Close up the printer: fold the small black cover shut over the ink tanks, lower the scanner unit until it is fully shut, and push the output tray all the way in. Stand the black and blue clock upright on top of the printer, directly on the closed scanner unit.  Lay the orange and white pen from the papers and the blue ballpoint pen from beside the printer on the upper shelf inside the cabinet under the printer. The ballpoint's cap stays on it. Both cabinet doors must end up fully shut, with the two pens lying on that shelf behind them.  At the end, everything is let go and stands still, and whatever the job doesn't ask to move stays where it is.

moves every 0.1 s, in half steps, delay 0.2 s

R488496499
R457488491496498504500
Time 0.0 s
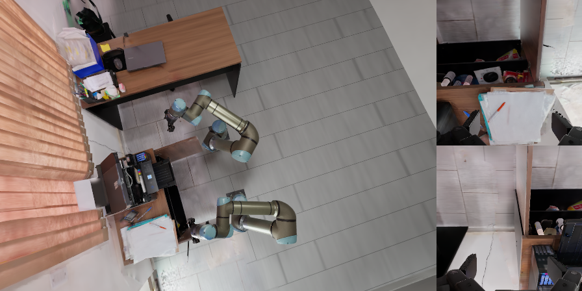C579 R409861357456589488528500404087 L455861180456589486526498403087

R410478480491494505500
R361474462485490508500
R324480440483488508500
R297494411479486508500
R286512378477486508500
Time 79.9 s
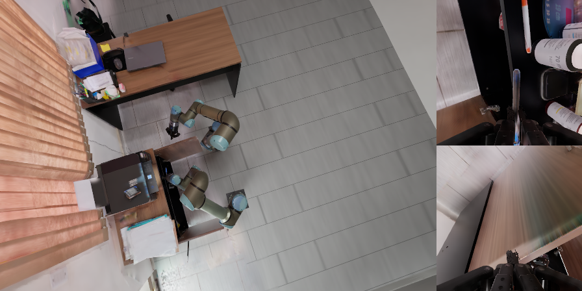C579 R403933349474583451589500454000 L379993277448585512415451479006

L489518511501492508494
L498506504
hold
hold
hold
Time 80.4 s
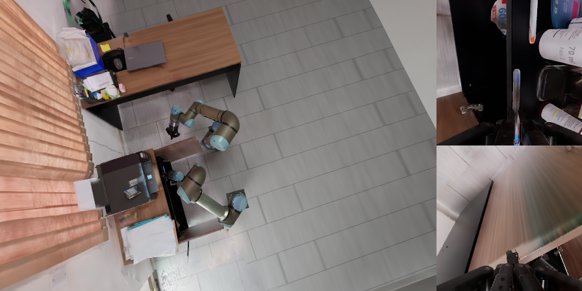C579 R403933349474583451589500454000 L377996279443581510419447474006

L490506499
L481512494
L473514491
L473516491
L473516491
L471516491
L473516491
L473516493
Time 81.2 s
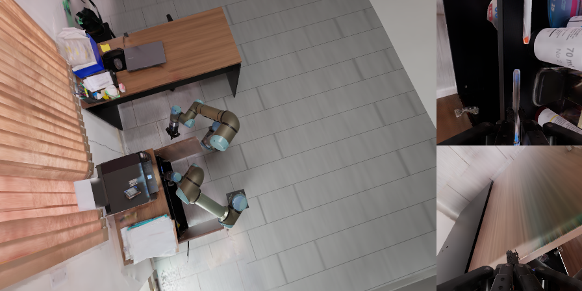C579 R403933349474583451589500454000 L371999277443581510419447474006

L475518491
L475518491
L479520492
L481520494
L487518494
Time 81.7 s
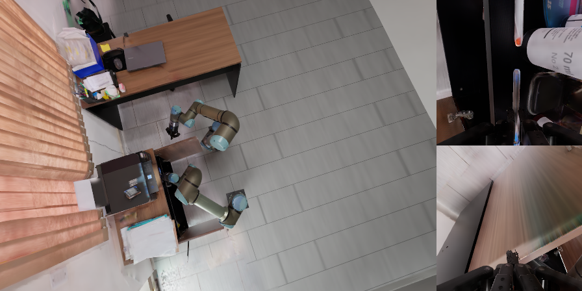C579 R403933349474583451589500454000 L365999275443581510419447474006

L490514497
L494510497
L496508500
L498504500500500500518
L500504500500502498518
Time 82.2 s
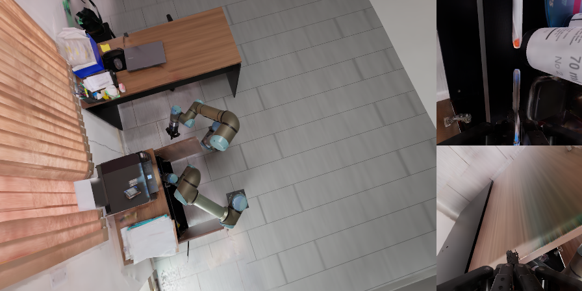C579 R403933349474583451589500454000 L363999274443581510419447474006

L500500500500500500518
L500498500500500500505
L502490502
L506486503
L509476505
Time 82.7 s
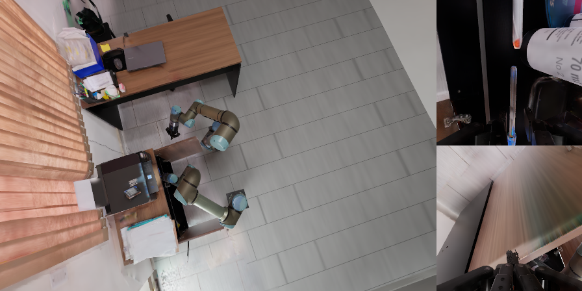C579 R403933349474583451589500454000 L363999274443582510419447474024

L511470505
L517470508
L519472508
L513484506
L513484506502500500493
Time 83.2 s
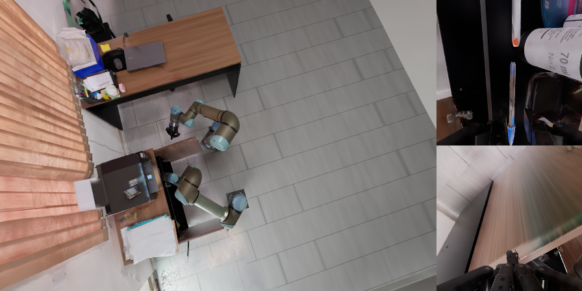C579 R403933349474583451589500454000 L367999275443582510419447474024

L517484506502500500493
L527478509500500500486
L525478511500500500493
L523476511500500500484
L521476508502500500491
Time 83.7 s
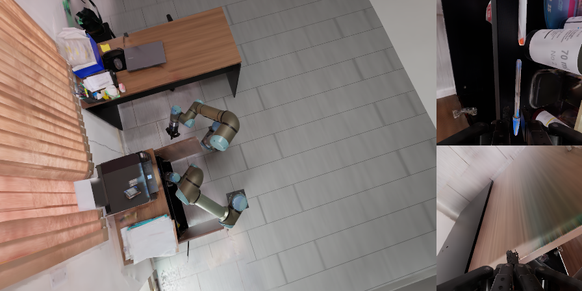C579 R403933349474583451589500454000 L372997277443582510419447474009

L519472508500500500492
L515470506
L508478505
L504490502
hold
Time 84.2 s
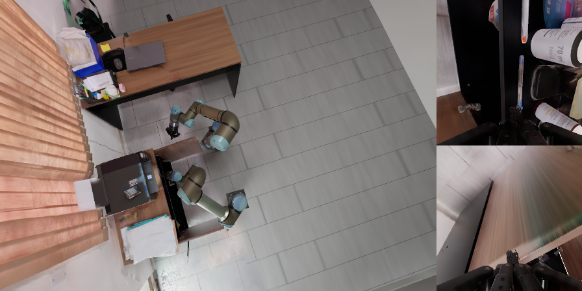C579 R403933349474583451589500454000 L375992278444582510419447474001

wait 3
L504494478500500498500
L523486420503496488500
L554472341507492475500
L597458281512486463500
L639450262519482458500
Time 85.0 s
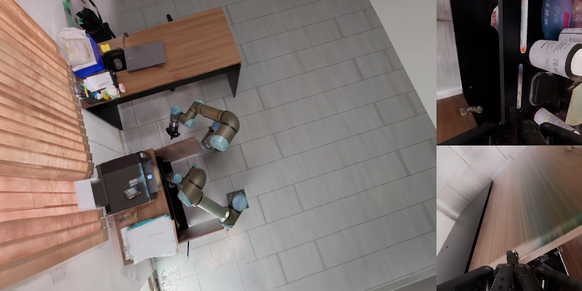C579 R403933349474583451589500454000 L382990260452587511415456470001

L672448278525480458500
L682450315526480463500
L664456365525482473500
L613470422518488484500
L552486468509494493500
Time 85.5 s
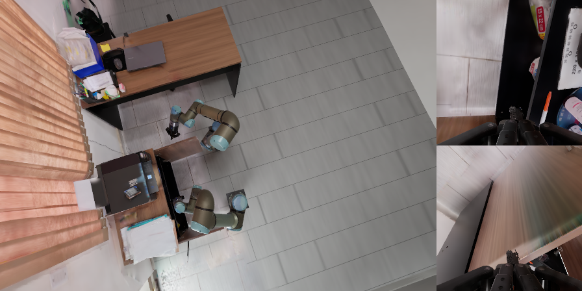C579 R403933349474583451589500454000 L415980220474594521412486454001

L513496493
hold
hold
hold
L499492490502498500500
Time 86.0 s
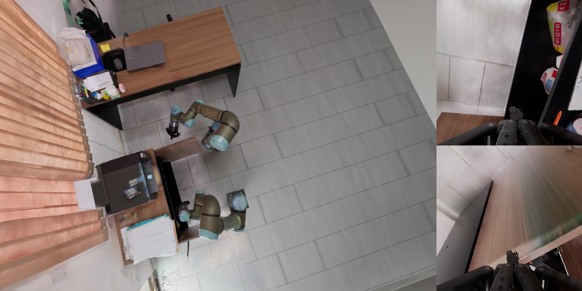C579 R403933349474583451589500454000 L422978215477594524413491451001

L504476462504494500500
L515450423510486501500
L529424388514480504500
L548402362515474506500
L567388349517470508500
L588380345517468510500
L603380354519468514500
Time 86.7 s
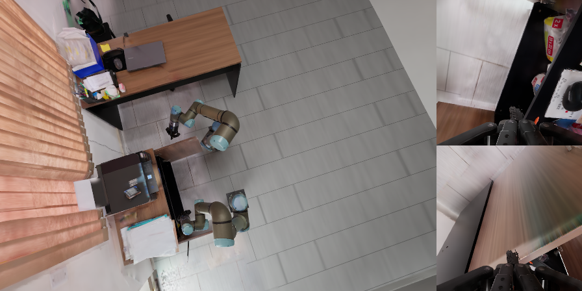C579 R403933349474583451589500454000 L430961191470591528423494437001

L611384371516468516500
L611392392514470516500
L602408417511474513500
L583428441507480511500
L552454466503486508500
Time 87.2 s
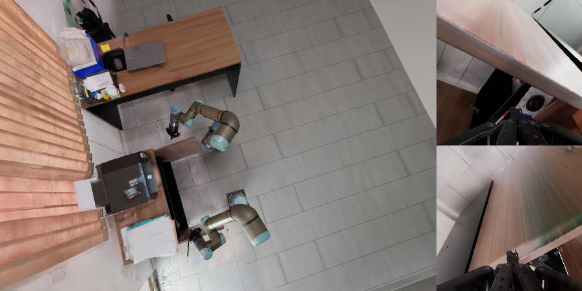C579 R403933349474583451589500454000 L453935163453583530441495420001

L524480487502494504500
L506498499
hold
hold
hold
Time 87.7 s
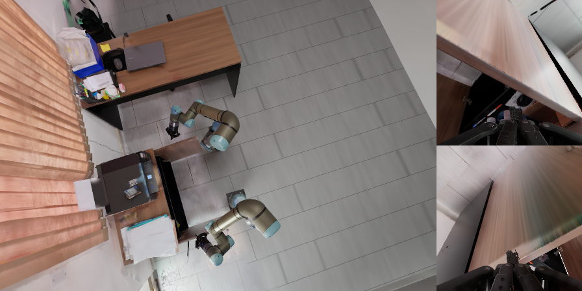C579 R403933349474583451589500454000 L460930158448581528446494416001

L520508468502494496500
L558520414505484491500
L576524392508478487500
L552516429505486492500
L517506478
hold
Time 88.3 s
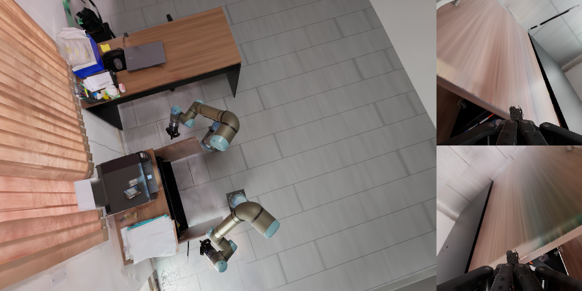C579 R403933349474583451589500454000 L470933144450583526454501411001

hold
hold
R502510496 L500512502
R503522494 L500522504
R503532492 L499532508
R503532494 L499532508
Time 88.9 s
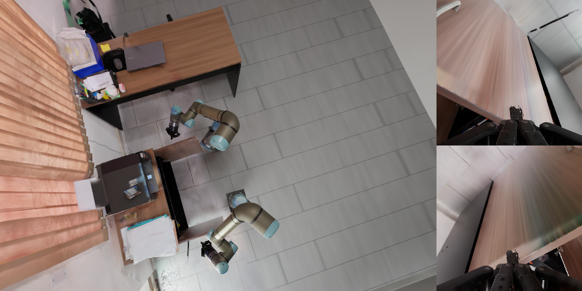C579 R404935348474583451589500454000 L470935144450583526454500411001

R503532492 L499534508
R503532492 L499532506
R503530488 L497530512
R506528485 L496528516
R508526483498502502500 L496526518500498500500
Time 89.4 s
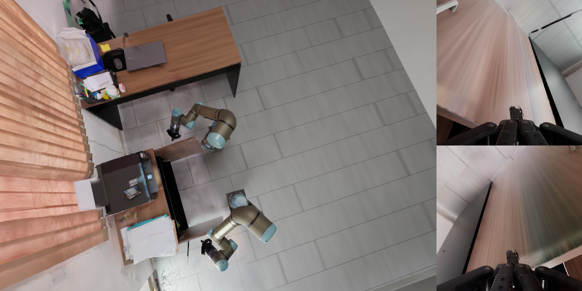C579 R404942347474583451589500454000 L469942146450583526454500411001

R509518477 L494518521500496500500
R511510473498506502500 L493512527500494500500
R511504471 L492506531500494500500
R511502471498508500500 L493502529500492502500
R510502469498506500500 L489500531502492502500
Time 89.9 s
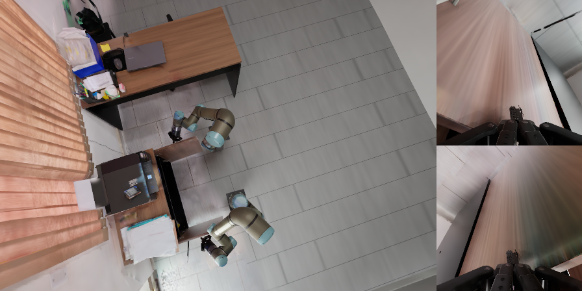C579 R406945342472582451587501451000 L468946151449583524457500410000

R510500467498508502500 L489500529502492502500
R508500467498508502500 L489500529502492502500
R508498469498510502500 L489498529500492502500
R508500469498510500500 L489498531500492502500
R508500469498508502500 L487498529500492502500
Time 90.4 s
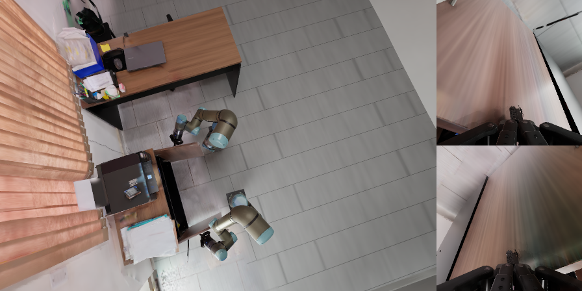C579 R408945335468581451584500446000 L465946158446581522463500407000

R506500466498508502500 L487500529502490502500
R506500468498508502500 L485500526502490502500
R506500466498510502500 L485500528500490502500
R504502468498510502500 L483500526500490502500
R504502466498510502500 L483500528500490502500
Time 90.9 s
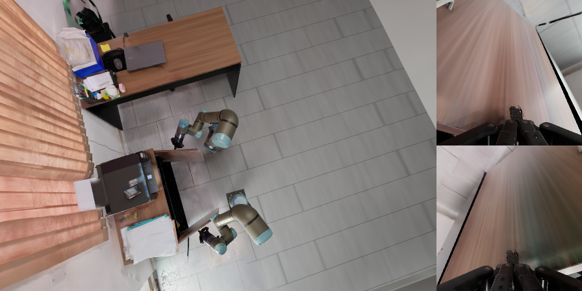C579 R409945328464580453580501440000 L462946164443580518469500405000

R502502468498510500500 L481500524502490502500
R502500468498510500500 L481500526502490502500
R500500468498510500500 L481500524502492502500
R500502468498508502500 L481500524500492502500
R498502468498508502500 L479502524500490502500
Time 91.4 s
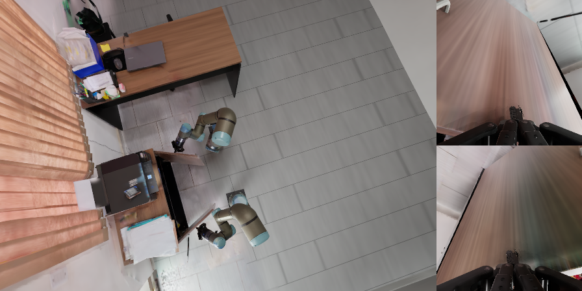C579 R409945321459579455575500434000 L458945170441579515477500403000

R498502468498508502500 L479502524500490502500
R496500467498510502500 L477502522500490502500
R496500467498510502500 L478500520500490502500
R493500469498510502500 L475500521502490502500
R491500469498510502500 L476500519502490502500
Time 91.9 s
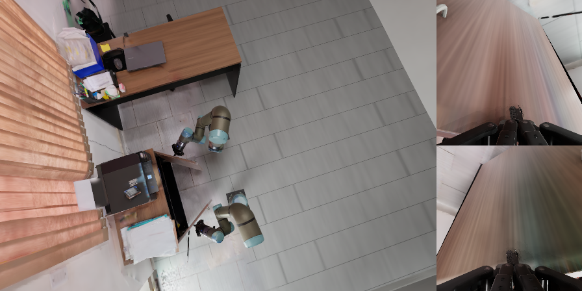C579 R408945314455578456570500428000 L453945175438578510484500401000

R489500469498510502500 L476500519500492502500
R489500471498508502500 L476502519500492502500
R489500471500508502500 L474502517500492502500
R487500470500510502500 L474502517502490502500
R487500468498510502500 L474500515500490502500
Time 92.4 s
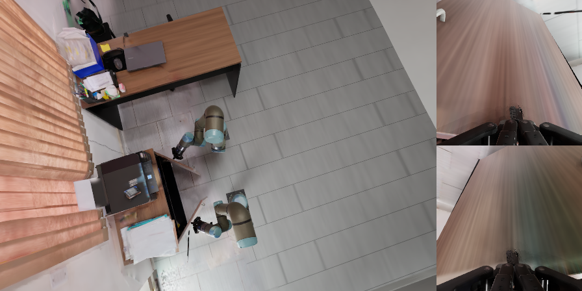C579 R406945306450576459564500423000 L446945180436577505492500400000

R487500472498510502500 L474500515500490504500
R485500472498508502500 L470500513500490504500
R485500472500508502500 L472500513500490502500
R483500472498508502500 L470500513500490502500
R483500472498510502500 L468500513500490502500
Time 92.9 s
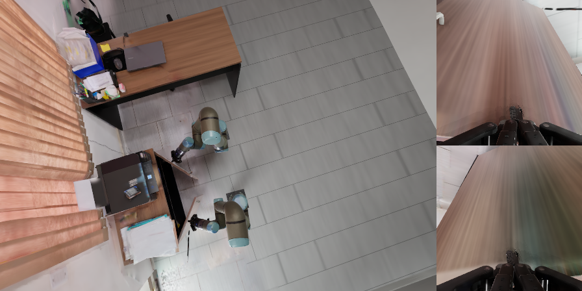C579 R403945301447575462559500419000 L441945182434575501499500400001

R483500472498510502500 L469498511500490504500
R481500474500510502500 L469498509500492502500
R481500474500510502500 L469498509500492502500
R479498475498510504500 L467500506500490502500
R479498475498508504500 L469500507500490502500
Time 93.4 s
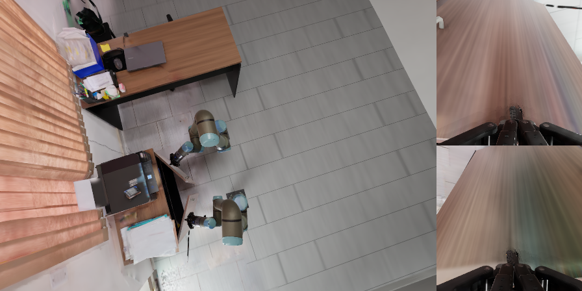C579 R399945295443574465552500415000 L434945185433574496506500400000

R478500477498508502500 L467500504500490504500
R479500475500508502500 L467498506500492504500
R478502477500510502500 L467500504500490504500
R476500477500510502500 L468498502500490502500
R474500479498510502500 L468500502500490502500
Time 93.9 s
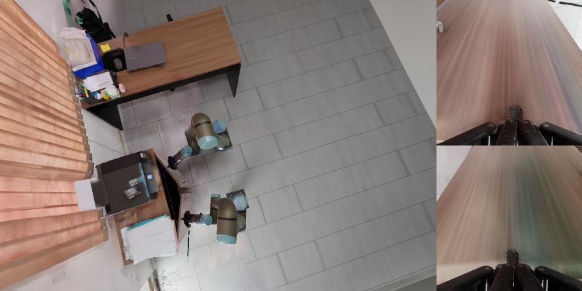C579 R394945289439573469546500411000 L427945186432573491513500401000

R476500479498508502500 L468500500500492502500
R478500483500508502500 L472500501500492502500
R480500484500508502500 L472498499500492502500
R481500488500506502500 L478500500500494502500
R483502488500506502500 L480500498500494502500
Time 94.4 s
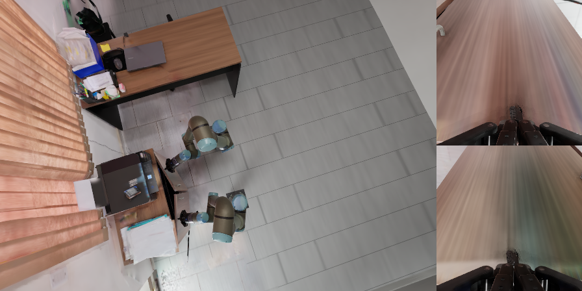C579 R389945285436571473540500408000 L420945186432572486520500402000

R485500490 L482500498
R485500490500506502500 L482500498500494502500
R487500492 L482500498
R487500492498504500500 L486500498498494502500
R489500493500504500500 L486498498
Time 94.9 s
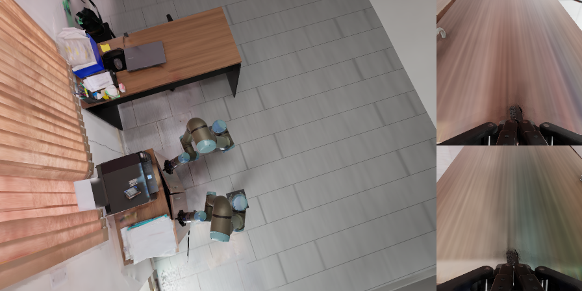C579 R386945283434570475536501407000 L416945186431571483524500403001

R493502493 L490502499
R493502493 L490500497500498500500
R492502495500502500500 L492500499
R492500495 L492500497500496500500
R494500495 L490498499
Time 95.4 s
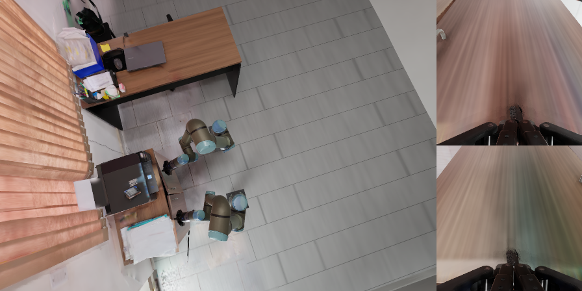C579 R383945282433570476534501406000 L414945186432570481526500403001

R494500495498502500500 L492500499
R494500495 L492500499
R494500497 L494500499500498500500
R494500497500502502500 L492498499
R494502497 L494500499
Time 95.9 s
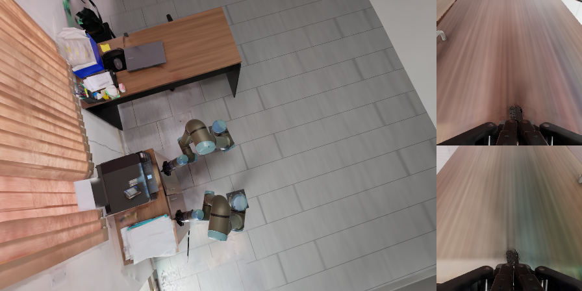C579 R382945281433570477532500405000 L412945186432570480527500404000

R494502495 L494500499500498502500
R494500495 L494500497
R494500495 L494500497
R496500498500502500500 L494500497
R496500498 L494500499500498500500
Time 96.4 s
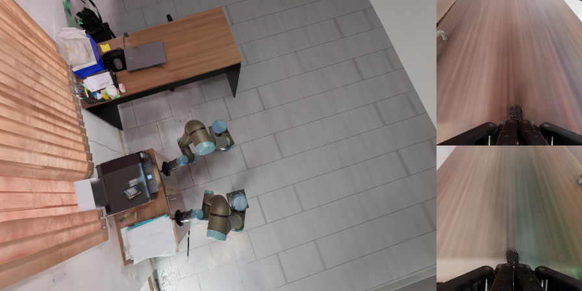C579 R381945281432570477532500405000 L411945185431570479529500404000

R496500498 L494500499
R496502498 L494500499
hold
hold
hold
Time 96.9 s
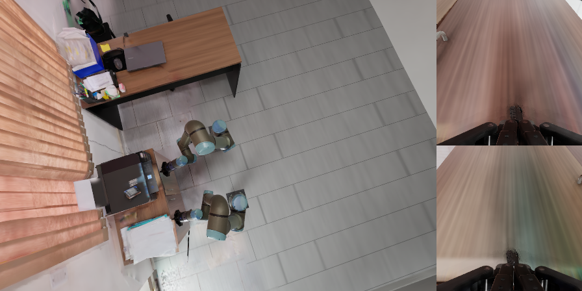C579 R380945280432570478531500405000 L410945185431570479530500404001

hold
R508496501 L510496503
R518494504 L519494506
R527488509500502500518 L527488509500498500518
R527484509500502500517 L527484507500498500518
R527480509500500500533 L525480507500500500533
R525478509500500500521 L525478507500500500519
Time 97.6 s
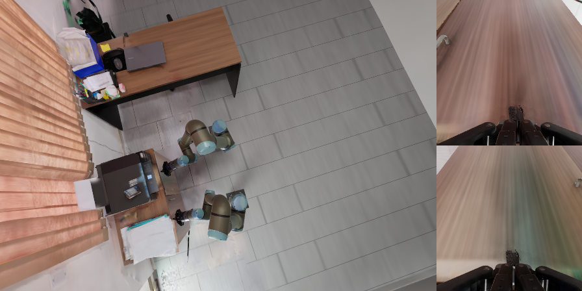C579 R384944281431570478530500405014 L414944186432570478530500405016

R517484506500500500517 L515486506500500500515
R515484506500500500522 L515484506500500500519
R518482504500500500518 L518482504500500500517
R516484504500500500517 L516482504500500500518
R514484504500500500525 L514482504500500500523
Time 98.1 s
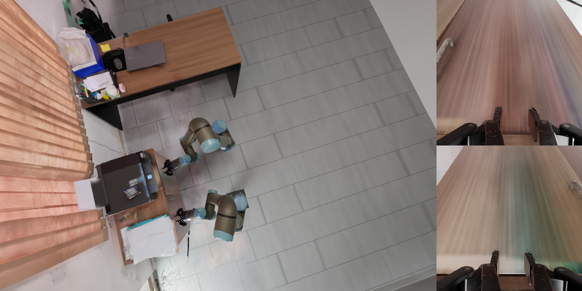C579 R388940283431569478530500405045 L418940188432570478530500405047

R513482506500500500517 L513482506500500500518
R519474506500500500535 L517474506500500500534
R517472506500500500525 L517474506500500500520
R515472506500500500518 L516470504500500500517
R513470506500500500508 L514470504
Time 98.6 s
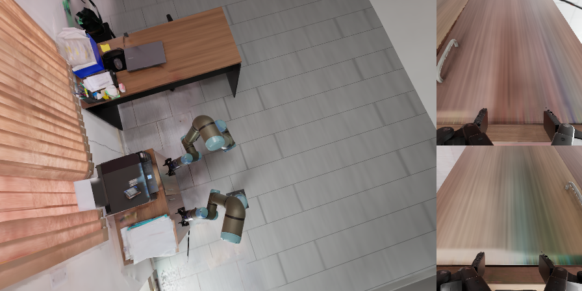C579 R391935284431569478530500405079 L421935189432570478530500405085

R510480503 L508480501
R504490500 L504492500
hold
hold
hold
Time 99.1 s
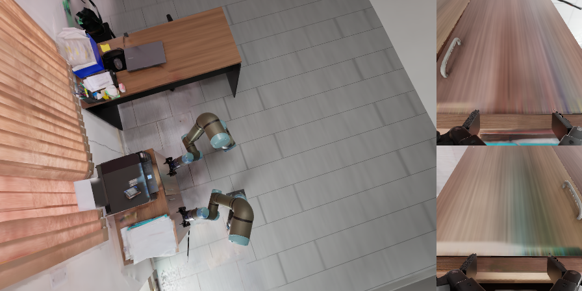C579 R393931284431569478530500405087 L423931189432570478530500405088

hold
hold
hold
hold
hold
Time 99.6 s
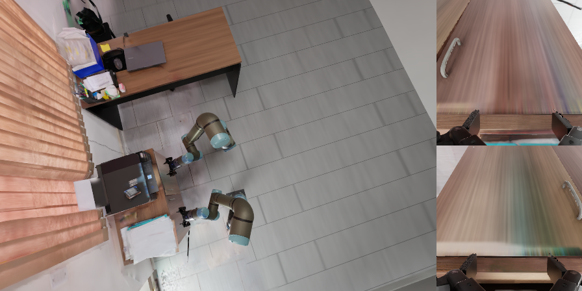C579 R393931284431569478530500405087 L423931189432570478530500405088

hold
hold
hold
hold
